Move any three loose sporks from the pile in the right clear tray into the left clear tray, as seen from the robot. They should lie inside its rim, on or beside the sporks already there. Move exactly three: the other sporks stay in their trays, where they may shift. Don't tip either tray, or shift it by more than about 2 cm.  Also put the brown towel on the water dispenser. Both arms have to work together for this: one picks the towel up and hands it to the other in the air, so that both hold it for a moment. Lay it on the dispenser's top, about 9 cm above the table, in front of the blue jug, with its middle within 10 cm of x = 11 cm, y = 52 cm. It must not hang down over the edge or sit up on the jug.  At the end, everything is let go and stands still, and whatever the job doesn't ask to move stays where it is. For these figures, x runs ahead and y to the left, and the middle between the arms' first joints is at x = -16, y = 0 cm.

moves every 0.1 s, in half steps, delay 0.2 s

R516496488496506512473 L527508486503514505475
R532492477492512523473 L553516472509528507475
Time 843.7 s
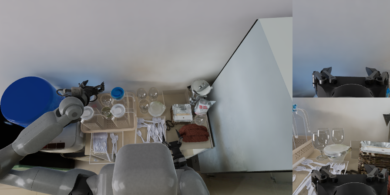C566 R535796322478527594597500522090e585733174 L429723374510560579599499488089e354685258

R553492460488520537482 L589536449512546512483
R567492448484526548500 L614546433515558519500
R571502447482528552500 L625554425513564520500e499504494
R567506450482526552500 L625552425513564518500e503488507
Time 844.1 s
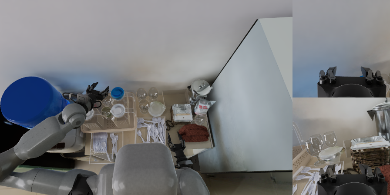C566 R541794318482527594597519513064e585726172 L440725369523554581595506469066e352688256

R562512455484526550500 L619550428515564521500
R559516461486526548500e498444500 L619554426515566523500
R556526464486528550500 L613564425512566526500
R556530468486530550500 L607570424511568530500
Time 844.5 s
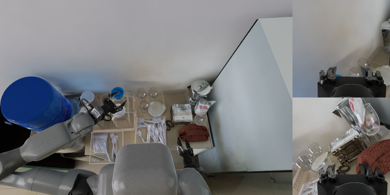C566 R555794308489533594581557489064e587708171 L466734354551550570568526431065e353687257

R551532472488530551500 L596576428511568534500e561426591
R551532474488528551500 L583580434510564538500e581420600
R553532474488530551500 L573584439510564542500
R555532474490530551500 L568584440509564544500
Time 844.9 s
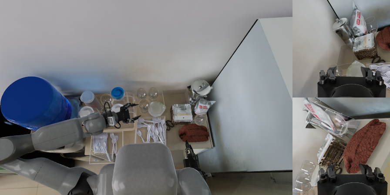C566 R567801301496540592543584466064e585703170 L491749337569560540511546412065e364675276

R544526479492524539500 L559584445509562546500
R535520483494518527500 L555586446509560548500
R517508493496508514500 L551588449511558548500
R509502497 L547588447510560550500
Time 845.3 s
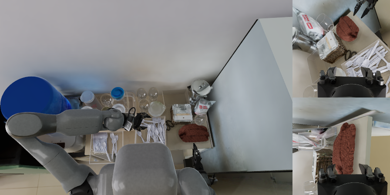C566 R575806297498545589508589456064e584701170 L503765325561578516461547421065e385662295

L537570459508548540500
L530548474506534527500e595524541
L514524488504516515500e536528528
L511506494
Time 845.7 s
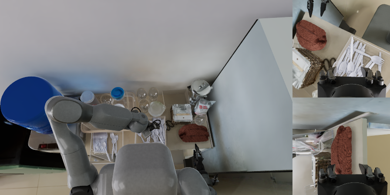C566 R577807296499546589501589454064e583701170 L512784314531595502418528451065e421655309

hold
hold
hold
L507518495500498500460
L514536490500498500460
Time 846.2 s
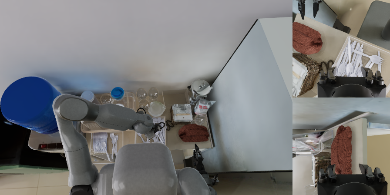C566 R577807296499546589501589454064e584701170 L514786313528596502415526455065e426659312

L519558481498500500466e512572542
L519570481498498500484e511590548
L524574477496498499494
L525574484
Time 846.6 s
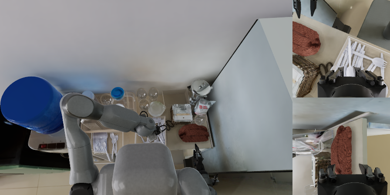C566 R577807296499546589501589454064e584701170 L516795311528596503415526454023e429667317

L517566493e514582528
L515554496e498580524
L512534498
L508522499
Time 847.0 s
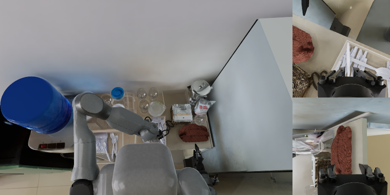C566 R577807296499546589501589454064e584701170 L521808309528596502415526454020e433683324

L504512503
L500506500e491514503
Le491510503
hold
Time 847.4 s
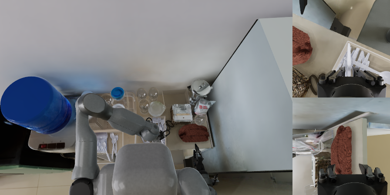C566 R577807296499546589501589454064e584701170 L523812308528596502415526453020e433689326

hold
hold
hold
L500498500500498500480
L500498500500498500480
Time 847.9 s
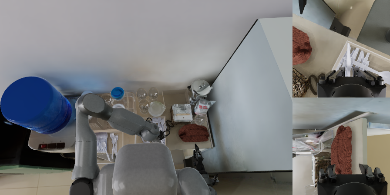C566 R577807296499546589501589454064e584701170 L522813308528596502415525454020e432691326

L500500498498500500490
L500500498498500500494
L500500500500500500494
L500500500500500500494
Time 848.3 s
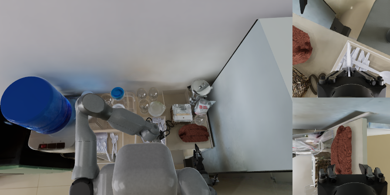C566 R577807296499546589501589454064e584701170 L522812309528596502415525453007e432691326

L498488500
L498476500
L486456498
L473444494e449474490
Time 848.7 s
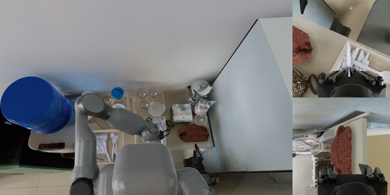C566 R577807296499546589501589454064e584701170 L522812308528596501415525453007e432690326

L481462495e462488494
L496486497
hold
hold
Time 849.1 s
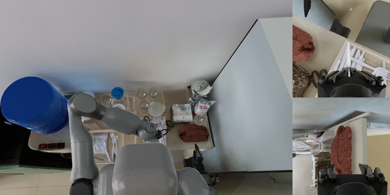C566 R577807296499546589501589454064e584701170 L519803307528596501416525453007e425686324

hold
L473498492500504500494
L446500481500508500494
L404504467499514504494
L378502454499520506494
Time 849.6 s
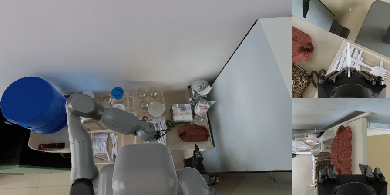C566 R577807296499546589501589454064e584701170 L515803306528596501415526454007e421685323

L364502450499520506494
L364502450497520506494
L363502456497522506494
L362502466499526508494
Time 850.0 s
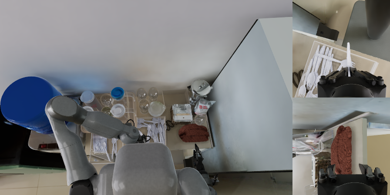C566 R577807296499546589501589454064e584701170 L491803299526597497409523467007e405677316

L362508490496534512494e446440431
L364516515496542514494e469444442
L401536527500526510494
L437556516501510506494
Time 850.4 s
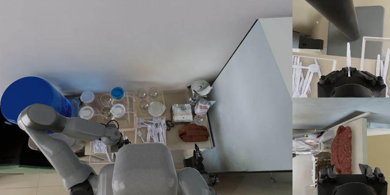C566 R577807296499546589501589454064e584701170 L463804294518598489402518491007e390668303

L467552501
L480540497
L492522499
L496508497
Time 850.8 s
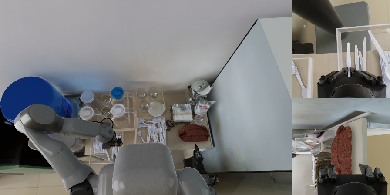C566 R577807296499546589501589454064e584701170 L452813297514598489401514501007e388669302

hold
hold
L498496502500498500514
L498492502500498500513
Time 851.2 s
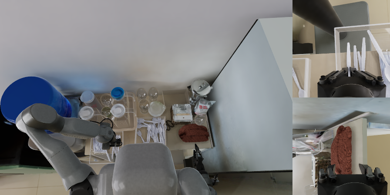C566 R577807296499546589501589454064e584701170 L451815297514598488401514500007e388670303

L493464503500498500510
L491438505
L526416500490474496500
L562406492483450491500
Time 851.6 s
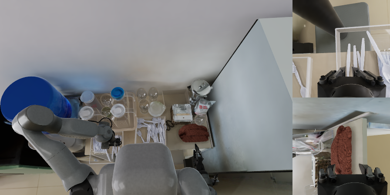C566 R577807296499546589501589454064e584701170 L451810297514598488401514499018e387667300

L589418490482440487500
L600434483478434484500
L600446479478432486500e506496503
L600452481478430488500e509500509
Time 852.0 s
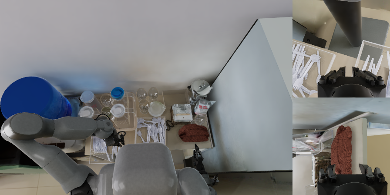C566 R577807296499546589501589454064e584701170 L464793295527595482411517459018e385659292

L595472489479432493500
L592490496481430495500
L579526511484430501500
L572556521485432508500
